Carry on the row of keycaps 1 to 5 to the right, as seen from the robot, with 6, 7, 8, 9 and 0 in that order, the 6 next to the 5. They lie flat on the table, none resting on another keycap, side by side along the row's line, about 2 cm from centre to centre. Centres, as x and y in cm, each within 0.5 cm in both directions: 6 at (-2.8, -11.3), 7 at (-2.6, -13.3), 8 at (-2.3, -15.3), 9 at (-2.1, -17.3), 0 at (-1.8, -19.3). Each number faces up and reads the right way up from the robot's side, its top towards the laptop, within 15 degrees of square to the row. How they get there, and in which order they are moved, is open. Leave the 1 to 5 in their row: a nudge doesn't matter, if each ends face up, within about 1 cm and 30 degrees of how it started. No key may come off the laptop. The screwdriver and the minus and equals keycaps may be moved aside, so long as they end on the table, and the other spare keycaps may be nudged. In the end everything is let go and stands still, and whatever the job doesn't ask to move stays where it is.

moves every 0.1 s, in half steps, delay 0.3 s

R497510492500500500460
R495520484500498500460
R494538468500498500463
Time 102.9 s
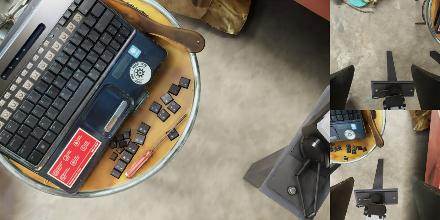C577 R516618328465589528561500579087 L433616215461588528558500582087

R492546451503498504484
R495536453503500504491
R498540452
R494548454501502503500
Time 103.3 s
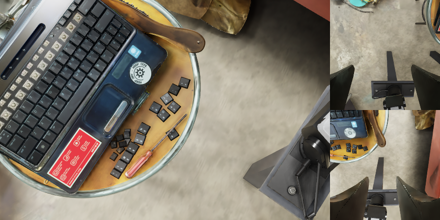C577 R514625325465590525558500581033 L433616215461588528558500582087

R494560445
R497538462
R499540463501504503500
R494546463
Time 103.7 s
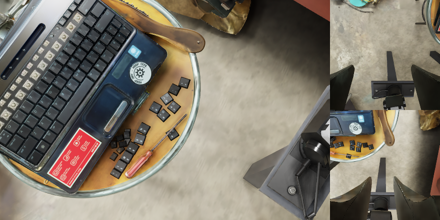C577 R513633318464590524556500583033 L433616215461588528558500582087

R496560451502502501500
R495564453502502501500
R494566454
R496564460501504503500
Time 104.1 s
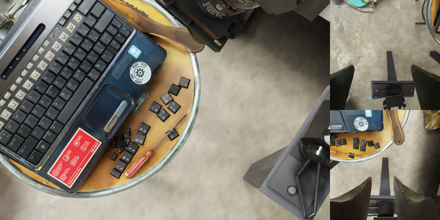C577 R511644310464590523554500584033 L433616215461588528558500582087

R497564462501504503500
R497566462501502503500
R498562465
R497566467500504500500
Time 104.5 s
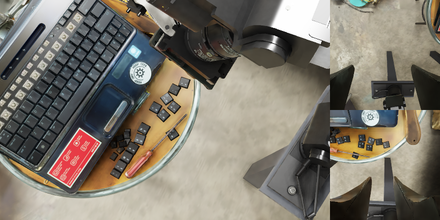C577 R510656302464590523552499585033 L433616215461588528558500582087

R497564471501504503500
R499560475
R502540483500504500500
R499532488
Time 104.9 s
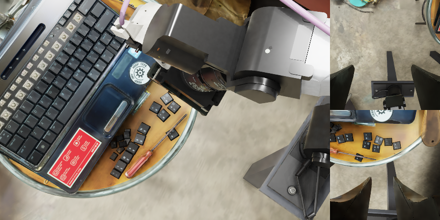C577 R509668296463590522550500587033 L433616215461588528558500582087

R496530491
R500534491500502500500
R502532492
R501526494
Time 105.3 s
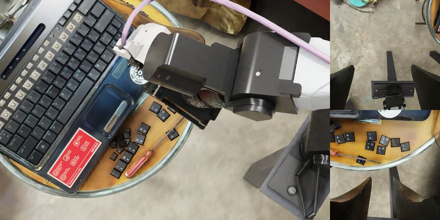C577 R508675294462590522550500587033 L433616215461588528558500582087

R501522494
R500514496
R499514497503502499500
R499516497
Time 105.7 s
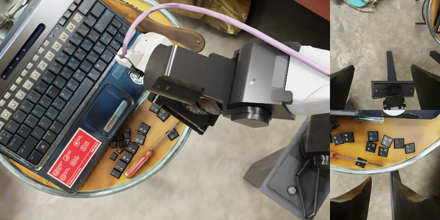C577 R509679293463590521550500587033 L433616215461588528558500582087

R501520498500500500500
R501516498
R501510498
R501506498
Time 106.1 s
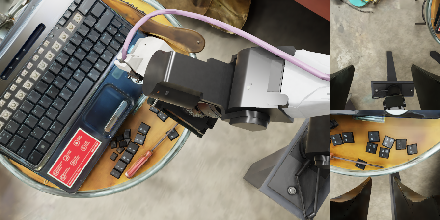C577 R508681292462590522549500587033 L433616215461588528558500582087

R501504498
R501504498
hold
hold
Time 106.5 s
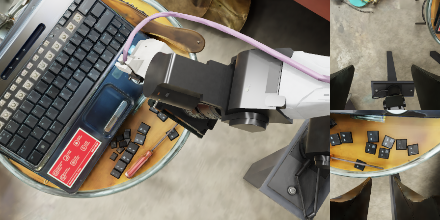C577 R509682292463590522549500587033 L433616215461588528558500582087

hold
hold
R470496509503500506492
R443494518507500513492
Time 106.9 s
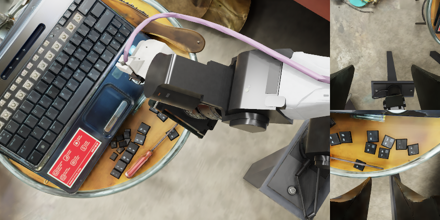C577 R509682292463590522549500587033 L433616215461588528558500582087

R445492519507500513495
R444490521507500513500
R441488523509500514500
R443490522509500514500
R449488521510500512500
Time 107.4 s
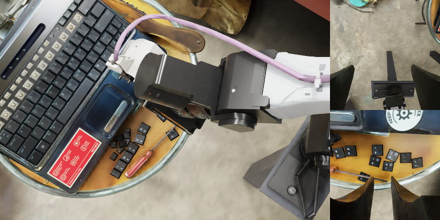C577 R502684294458588523549501587025 L433616215461588528557500582087

R456484520510498512500
R464484517508498506500
R471486517508498506500
R474490516508500506500
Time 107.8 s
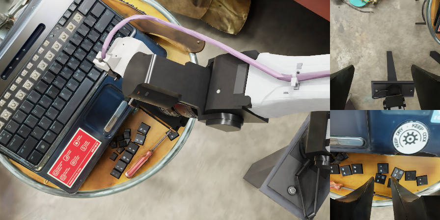C577 R496686295453585524549502587025 L433616215461588528557500582087

R474492516507500508500
R485498512506500501500
R494506511505500496500
R497504510505500496500
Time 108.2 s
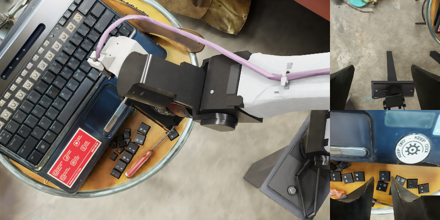C577 R493686296451583525549503587025 L433616215461588528557500582087

R495498509
R493492510
R493492510
R493492510
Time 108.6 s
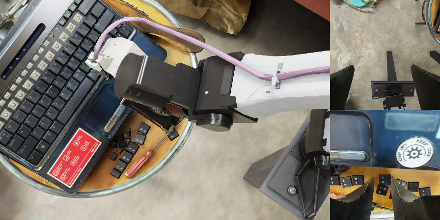C577 R493688296452584525549502587025 L433616215461588528557500582087

R493492510
R494492508
R492492507
R491490504
R492492503
R495494502
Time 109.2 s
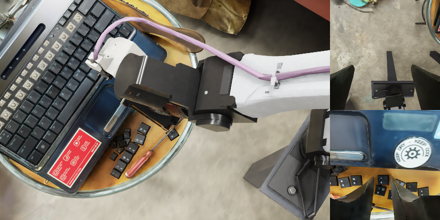C577 R493688297453584526549500587025 L433616215461588528557500582087

hold
hold
hold
hold
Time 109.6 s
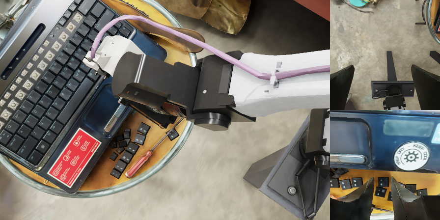C577 R492687297452584527549500587025 L433616215461588528557500582087

R503506499499500497500
R505512498498500495500
R505514498498500495500
R505512498
R504510500497500496500
R503508499
R503506499
R503506499
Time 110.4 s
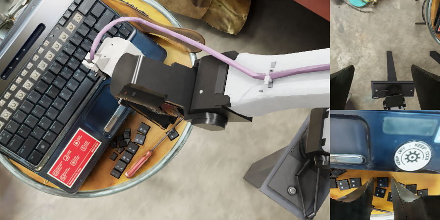C577 R493689297454585526549499587025 L433616215461588528557500582087

R505506498
R505506498
R505506498
R505506498
R504506497
R505506498499500497488
R505506498499500497488
R504506497498498499493
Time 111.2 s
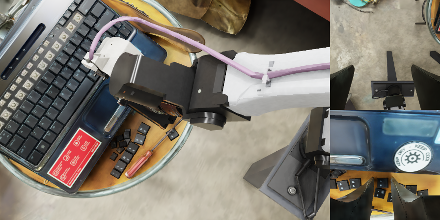C577 R493689297454585526549499587025 L433616215461588528557500582087

R505506496
R505506496
R504506497
R500492500500500504500
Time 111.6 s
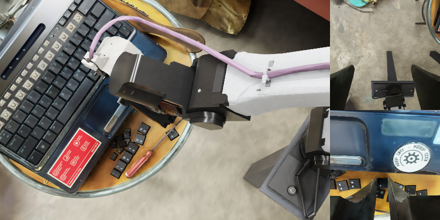C577 R493689297455585526549499587016 L433616215461588528557500582087

R496476500502500510500
R495472497502500510500
R496470495502500510500
R491466486504496513500
R485460477509492518500
R484468469513490523500
R489482469516492522500
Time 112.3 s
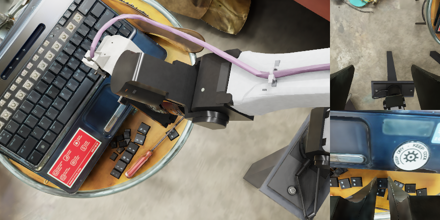C577 R492687297453584526549500587016 L433616215461588528557500582087

R504498479511496513500
R509508491508502506500
R505508498504504505500
R505510498504504505500
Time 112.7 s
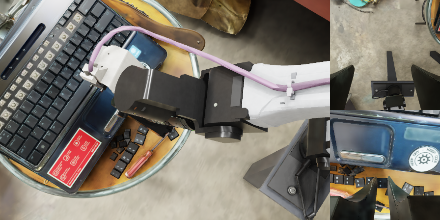C577 R489684292443577527542500591015 L433616215461588528557500582087

R506516497
R509522496
R512524495
R512518495
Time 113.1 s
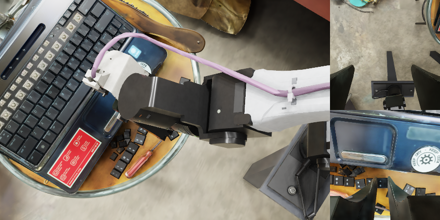C577 R488684293441575529543499590015 L433616215461588528557500582087

R510512494
R507506495
R507506495
R507506495
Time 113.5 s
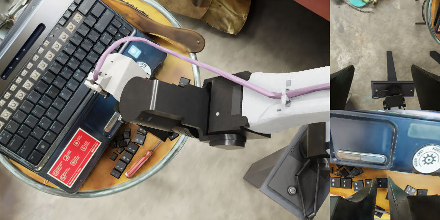C577 R489686293441576529543499590015 L433616215461588528557500582087

R507506495
R506504497
R504500500
hold
hold
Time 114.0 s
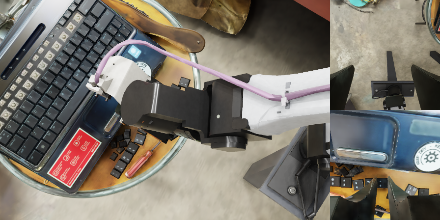C577 R490687292442576529544499590015 L433616215461588528557500582087

R498496499
R498496499
R498496499
R498496499
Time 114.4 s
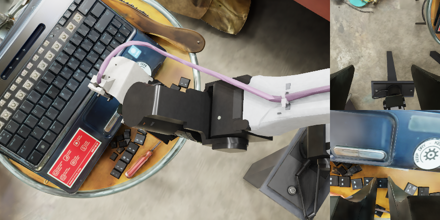C577 R490687292442576530544498590015 L433616215461588528557500582087

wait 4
R500502500
hold
R500504500498500499511
R500504500498500499511
R500504500498500499507
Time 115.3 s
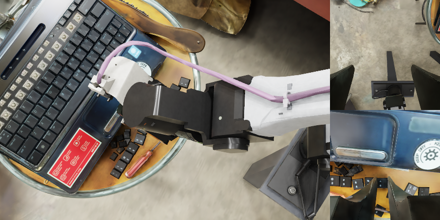C577 R490687292441575530544499590015 L433616215461588528557500582087

hold
hold
hold
R497492501500500504500
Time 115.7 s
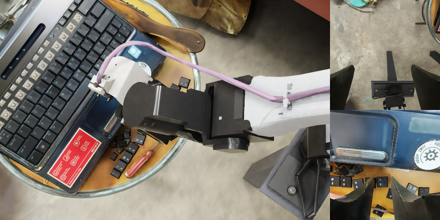C577 R490687292441575530544499590026 L433616215461588528557500582087

R494480499500498509500
R496476498500498509500
R498476499
R504482502499502502495
R509484505499506497495
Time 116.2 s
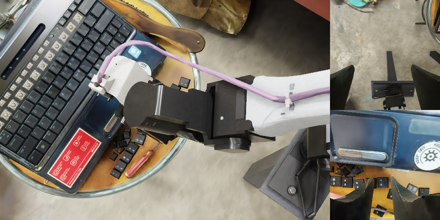C577 R489685292439573530544500590026 L433616215461588528557500582087

R513484514498518499500
R510476523498530504500
R511474531500538504500
R512474533501542507500
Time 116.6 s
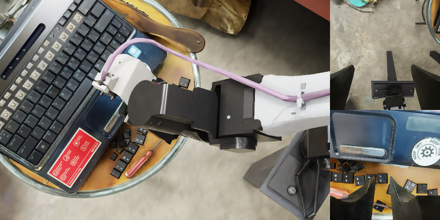C577 R492685292441575530546500589021 L433616215461588528557500582087

R508472536502544510500
R506470537503544511500
R508474536503546511500
R508476533504546513500
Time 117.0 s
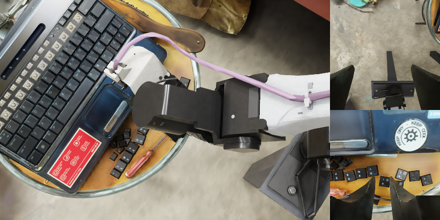C577 R496685294448577537558500581021 L433616215461588528557500582087

R499478529506538514500
R494484524507530513500
R494494520506520510500
R494502515506512505500
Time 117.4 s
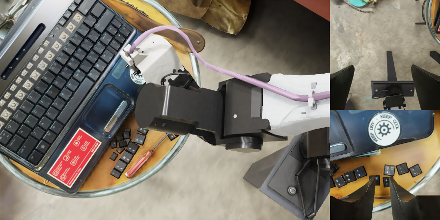C577 R499685298456576548575502566021 L433616215461588528557500582087

R499508511504508502500
R510518507504504493500
R512520506503504490500
R510518507505504491500
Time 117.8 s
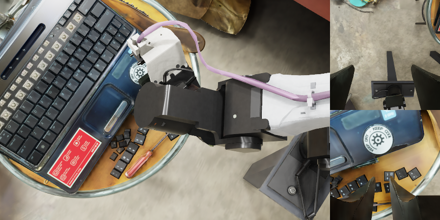C577 R498684300455572552579505561021 L433616215461588528557500582087

R508510506504502493500
R505506507
R505504507
R505504507
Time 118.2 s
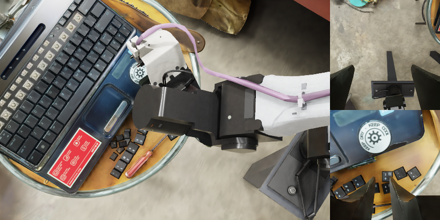C577 R499686300458574552580503560021 L433616215461588528557500582087

R506504505
R504502505
R504500505
R503500504
hold
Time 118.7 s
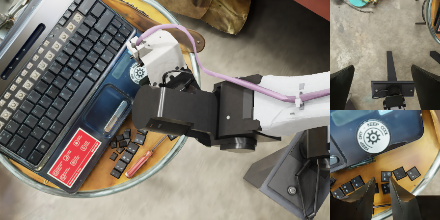C577 R499687300458574553580502560021 L433616215461588528557500582087

hold
hold
hold
R503506499
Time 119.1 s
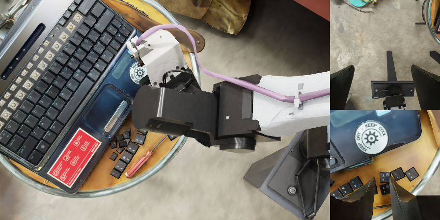C577 R499687300459574554580501560021 L433616215461588528557500582087

R504512500500500496500
R507514499499500493500
R507512499
R503506499
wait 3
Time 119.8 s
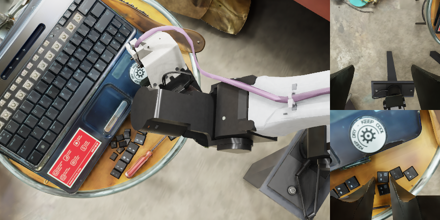C577 R500688300461575554580499560021 L433616215461588528557500582087

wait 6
R503504499500500500491
R503504499501500498491
R504504500499500497495
R503504499
R503504499
R504504497
